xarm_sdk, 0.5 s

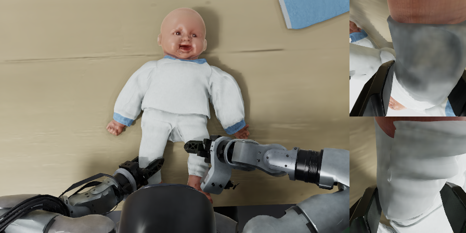R 166 -46 86, 6 50 -86, 23 83 50, 55. L 141 64 34, 48 -57 -67, 11 79 -60, 49. Camera 149 2 861, 12 1 -99, 0 -100 -1
right.set_servo_cartesian([165.9, -46.3, 85.7, 150.0, -3.6, 166.4])
right.set_gripper_position(573)
left.set_servo_cartesian([141.1, 64.0, 34.2, -138.1, 26.4, -166.2])
left.set_gripper_position(508)

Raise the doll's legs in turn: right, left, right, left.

right.set_servo_cartesian([154.4, -53.7, 46.2, 140.7, 21.3, 167.9])
right.set_gripper_position(151)
left.set_servo_cartesian([141.9, 62.1, 36.0, -137.6, 26.4, -166.2])
left.set_gripper_position(75)
